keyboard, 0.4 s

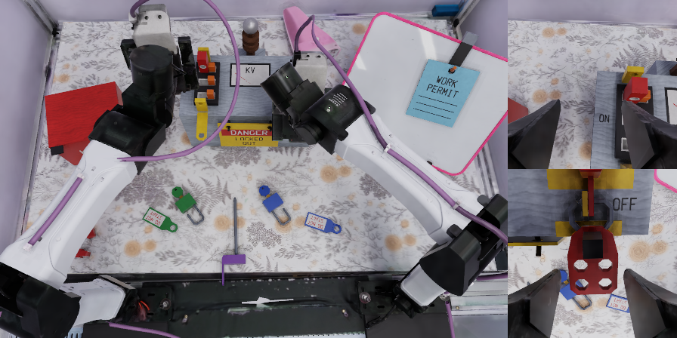R 92 703 317, 2 84 54, 100 -2 -1, 61. L -160 616 418, -5 35 94, 100 -2 6, 56. Camera 893, 0 95 31, 100 0 0

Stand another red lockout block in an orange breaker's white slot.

R> r10 s4 L> a41 f10 s17 k3 q3 j1
